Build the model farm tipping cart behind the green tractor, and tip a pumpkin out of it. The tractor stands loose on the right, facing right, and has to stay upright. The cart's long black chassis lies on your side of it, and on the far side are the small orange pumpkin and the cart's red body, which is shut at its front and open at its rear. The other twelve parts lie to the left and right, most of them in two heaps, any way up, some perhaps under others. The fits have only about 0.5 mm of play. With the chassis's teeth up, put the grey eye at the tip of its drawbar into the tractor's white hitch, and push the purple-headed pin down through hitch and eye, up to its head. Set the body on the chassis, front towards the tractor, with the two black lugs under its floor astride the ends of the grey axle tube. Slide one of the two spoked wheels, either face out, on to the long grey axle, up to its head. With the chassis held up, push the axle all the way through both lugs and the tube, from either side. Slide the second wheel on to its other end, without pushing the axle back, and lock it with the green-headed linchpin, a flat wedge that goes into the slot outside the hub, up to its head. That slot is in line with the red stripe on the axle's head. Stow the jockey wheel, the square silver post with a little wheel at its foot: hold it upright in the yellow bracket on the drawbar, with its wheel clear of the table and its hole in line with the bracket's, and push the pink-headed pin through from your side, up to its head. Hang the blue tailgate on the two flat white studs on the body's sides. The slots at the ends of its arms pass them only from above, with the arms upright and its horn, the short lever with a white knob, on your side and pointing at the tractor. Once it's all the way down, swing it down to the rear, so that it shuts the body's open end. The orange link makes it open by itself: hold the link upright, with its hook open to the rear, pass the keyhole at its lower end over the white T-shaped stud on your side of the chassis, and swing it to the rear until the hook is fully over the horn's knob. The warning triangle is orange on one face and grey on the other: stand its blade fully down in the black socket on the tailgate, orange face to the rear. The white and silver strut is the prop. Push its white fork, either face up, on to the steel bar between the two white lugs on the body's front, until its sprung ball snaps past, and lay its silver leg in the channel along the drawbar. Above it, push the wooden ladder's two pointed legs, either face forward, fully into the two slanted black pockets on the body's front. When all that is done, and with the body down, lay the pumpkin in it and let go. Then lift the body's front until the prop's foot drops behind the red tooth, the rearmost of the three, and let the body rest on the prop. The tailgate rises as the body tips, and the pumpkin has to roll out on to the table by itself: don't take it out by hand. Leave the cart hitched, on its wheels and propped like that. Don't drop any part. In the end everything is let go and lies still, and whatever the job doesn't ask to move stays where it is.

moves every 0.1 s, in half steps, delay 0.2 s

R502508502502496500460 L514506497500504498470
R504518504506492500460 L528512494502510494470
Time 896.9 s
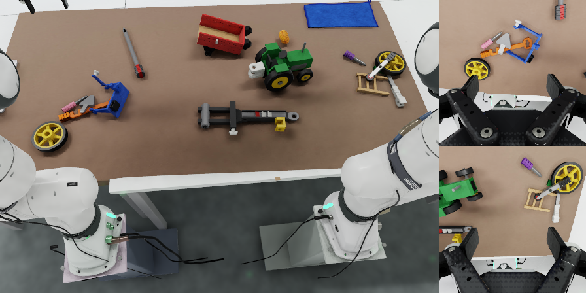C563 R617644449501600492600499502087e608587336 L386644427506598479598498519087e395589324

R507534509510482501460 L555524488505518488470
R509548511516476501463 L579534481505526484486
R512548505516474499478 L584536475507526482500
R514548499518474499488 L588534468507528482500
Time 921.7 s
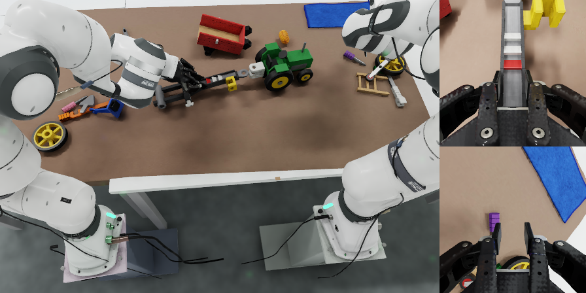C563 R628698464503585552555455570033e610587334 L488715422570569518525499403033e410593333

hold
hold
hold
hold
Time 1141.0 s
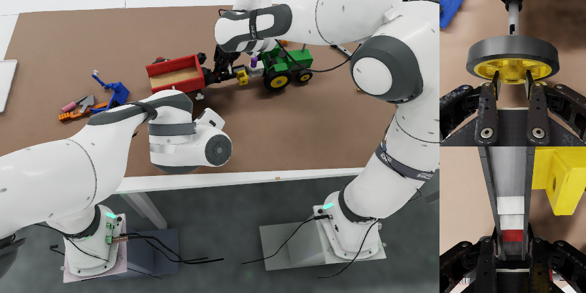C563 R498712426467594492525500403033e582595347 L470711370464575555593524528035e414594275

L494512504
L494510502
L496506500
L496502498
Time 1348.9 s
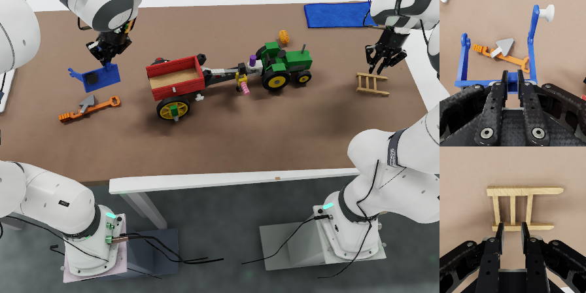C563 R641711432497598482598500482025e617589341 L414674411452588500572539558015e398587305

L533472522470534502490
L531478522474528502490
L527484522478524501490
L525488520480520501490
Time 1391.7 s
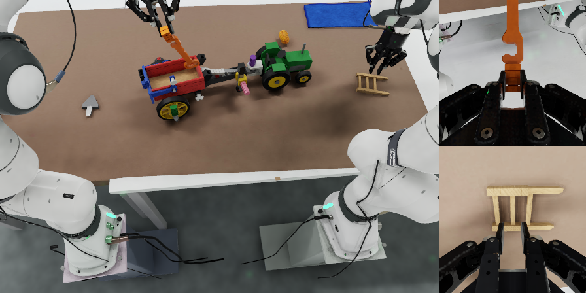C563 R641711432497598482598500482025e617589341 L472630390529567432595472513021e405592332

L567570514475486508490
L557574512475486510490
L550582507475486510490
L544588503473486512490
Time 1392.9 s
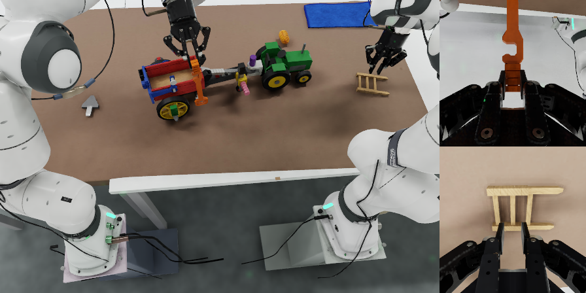C563 R641711432497598482598500482025e617589341 L485661393525552418596495526021e412602350

L513524519496492506490
L513516521498494504490
L512512525498494504490
L512508527498494504490
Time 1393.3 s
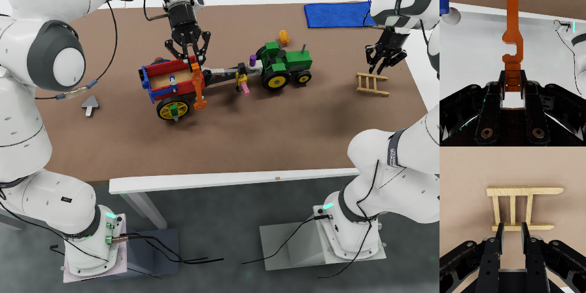C563 R641711432497598482598500482025e617589341 L485665394525550417596498527021e413604353

L512508525498496504490
L511508523498496504490
L509508521496496504490
L509506515496498504490
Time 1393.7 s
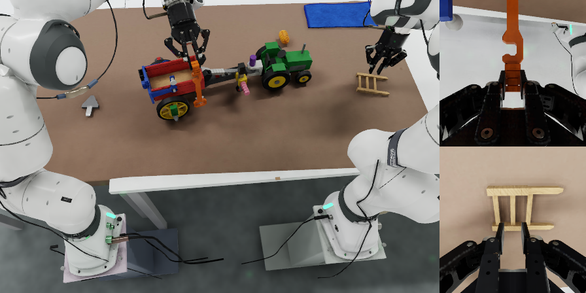C563 R641711432497598482598500482025e617589341 L485666396526550418596497529021e413605354

L509506511496498504490
L509506509496498504490
L510506507496498504490
L510504505496498506490
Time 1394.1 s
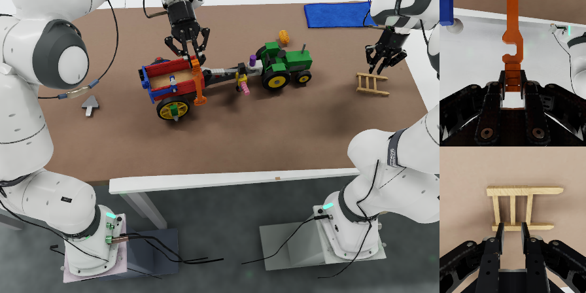C563 R641711432497598482598500482025e617589341 L485666398526550418596497529021e413606355

L510504505
L510504503
L508502503
L504498500
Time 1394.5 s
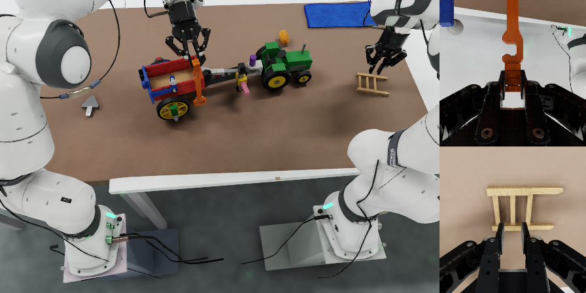C563 R641711432497598482598500482025e617589341 L486667398525550417596500529021e414607356

L500496500
L500494500
L500494498
L500496498
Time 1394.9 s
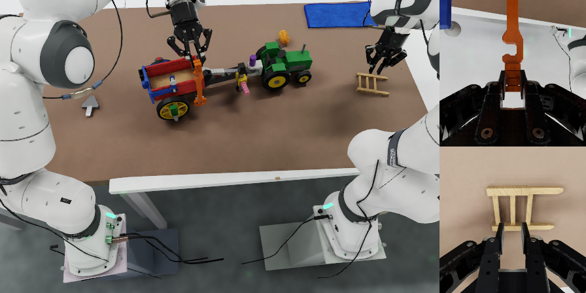C563 R641711432497598482598500482025e617589341 L486667399525550417596501529021e415608357

L502496496
L502496496
L502496496
L500496496
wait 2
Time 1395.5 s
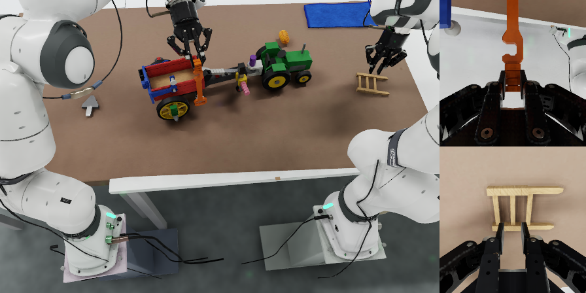C563 R641711432497598482598500482025e617589341 L486667399525550417596500529021e415608357

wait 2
L498500498
hold
L496500500
L496500502
L494500504
L493500508
L493500510
L493500512
L495500514
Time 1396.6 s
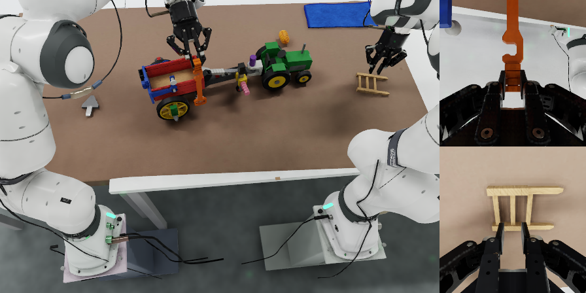C563 R641711432497598482598500482025e617589341 L486667399526549417595500530021e414608357

L497500514
L499500514
L499500514
L501500514
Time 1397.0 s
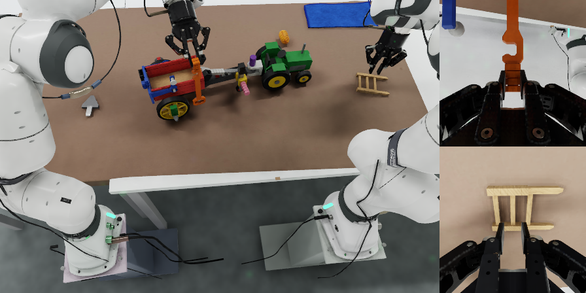C563 R641711432497598482598500482025e617589341 L485666400526549417595501530021e414608357

L501500512
L501502512
L501502512
L501502512
L501504512
L501504510
L501504508
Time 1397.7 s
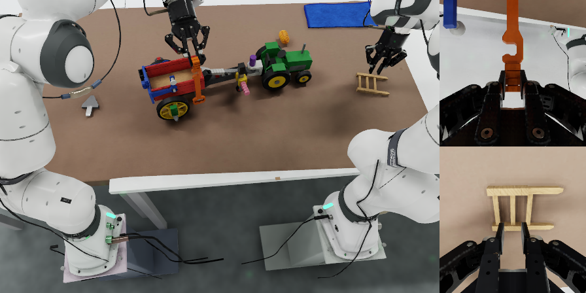C563 R641711432497598482598500482025e617589341 L485666400526549417595500530021e414608357

L500502506
hold
L498502496
L498502494
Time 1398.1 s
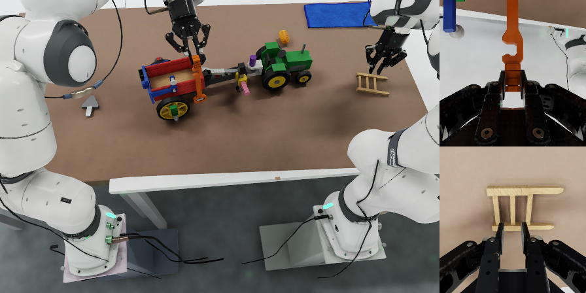C563 R641711432497598482598500482025e617589341 L485666402526549417595500530021e414609359

L498502494
L498502494
L498502496
L498502496
L498502496
L498502496
L498502496
L498502498
L496502502
L496504504502500500490
L495504508
L493504512
L493504516
L493504518
L493504518
L493504520
L493502520
L493502520
L493502520
L493502520
L493502518
L495500512
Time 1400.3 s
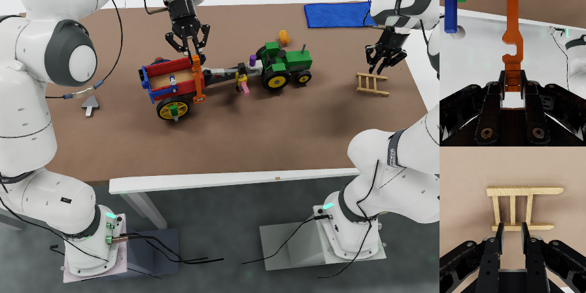C563 R641711432497598482598500482025e617589341 L485667403526549417595500530021e414610359

L498500504
hold
L502500496
L502500496
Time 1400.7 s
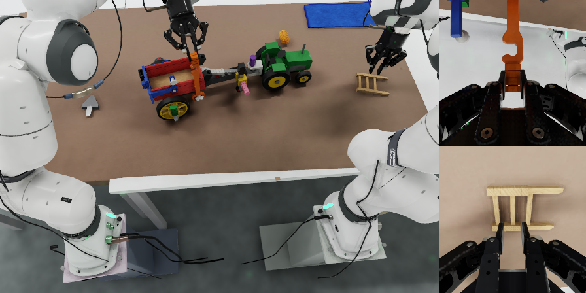C563 R641711432497598482598500482025e617589341 L484667405526550417595500530021e414611360

L502500496
L502500496
L502500496
hold
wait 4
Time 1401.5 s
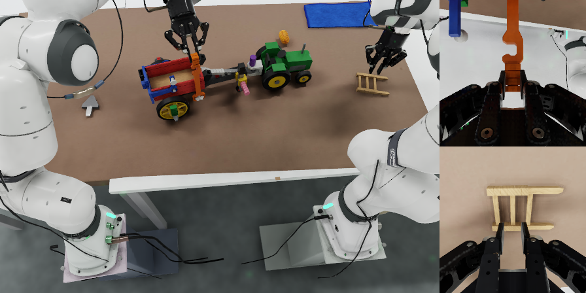C563 R641711432497598482598500482025e617589341 L484667404526550417596500530021e415611360

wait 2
L498500498
L498500496502502500490
L498500496
L498500496
L500500498
L500502500
L500500500
L502500502
L502498502
L502498504
L502496504
L502494504
L500494504
L498494502
L496496502
L496498502
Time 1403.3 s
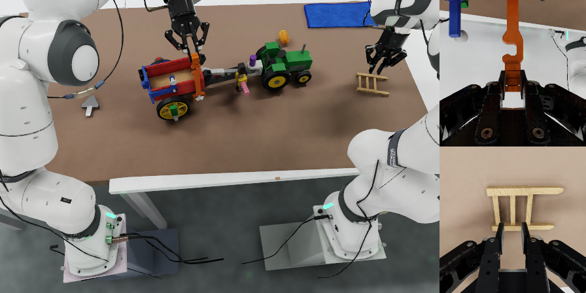C563 R641711432497598482598500482025e617589341 L484667404525551417596500529021e415611360

L496498502
L496500502
L498500502
hold
L500500504
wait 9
L500500502500500498490
L498500502
L494500500502500494490
L490500497503498492490
L486502493503498488490
L485502489505498488490
L483500485505496486490
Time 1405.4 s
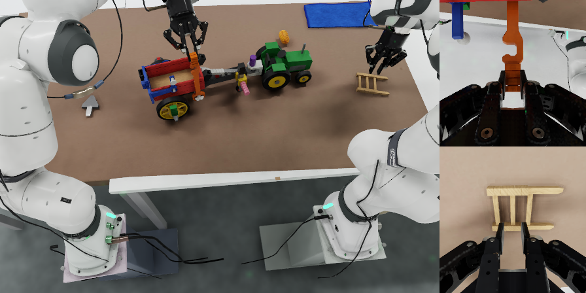C563 R641711432497598482598500482025e617589341 L483667405525551418596498528021e415611360

L481500479505496486490
L479502477505494484490
L480502475505494484490
L478504473505492482490
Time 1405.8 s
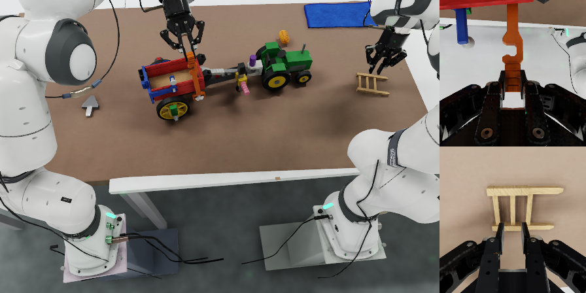C563 R641711432497598482598500482025e617589341 L481667405527551418596492526021e413610359

L476504472507492480490
L476506470507492478490
L476506468505492478490
L476506468505490478490
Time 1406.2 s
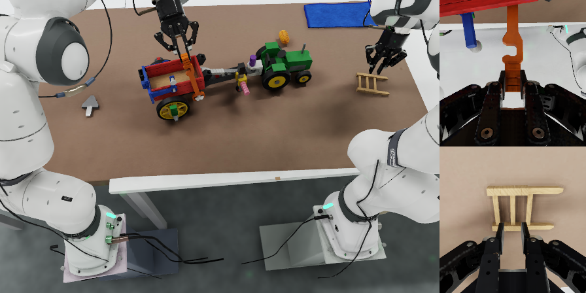C563 R641711432497598482598499482025e617589341 L477667404530551419596484525021e411607357

L478506469505490478490
L488504471503490482490
L490504471501488484490
L492504471499488484490
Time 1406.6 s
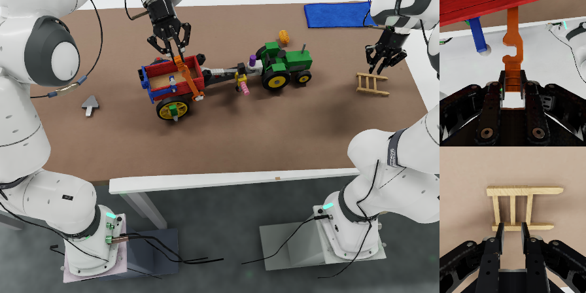C563 R641711432497598482598499482025e617589341 L472668403533552421594475523021e408603353

L494504474499490486490
L494504474499490484490
L494504472499490484490
L496502472499490486490
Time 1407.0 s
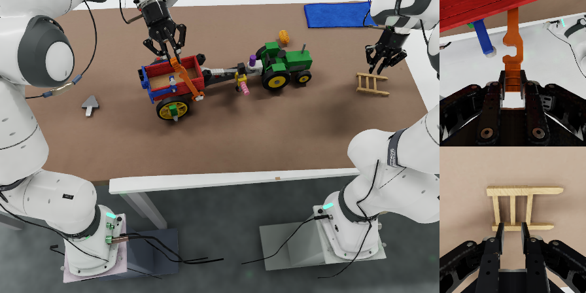C563 R641711432497598482598499482025e617589341 L470669403536551422592469523021e407602351

L496502474499488488490
L500500474499488490490
L504500476499490492490
L506498476498490494490
